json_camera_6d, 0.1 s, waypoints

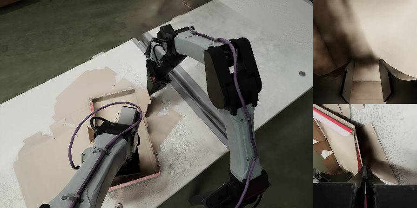R -32 -43 747, -63 53 56, 71 13 69, 0. L -80 189 651, -18 49 85, -18 -87 46, 43. Camera 685, 0 -46 -89
{"right": {"position": [-0.032, -0.043, 0.747], "rotation": [-0.296, -0.835, 0.464, 0.714, 0.129, 0.688], "gripper": 0.000}, "left": {"position": [-0.080, 0.189, 0.651], "rotation": [-0.966, 0.076, -0.245, -0.185, -0.869, 0.459], "gripper": 0.043}}

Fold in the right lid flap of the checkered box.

{"right": {"position": [-0.048, -0.054, 0.732], "rotation": [-0.277, -0.847, 0.454, 0.716, 0.133, 0.685], "gripper": 0.000}, "left": {"position": [-0.082, 0.197, 0.653], "rotation": [-0.966, 0.073, -0.247, -0.188, -0.855, 0.483], "gripper": 0.043}}
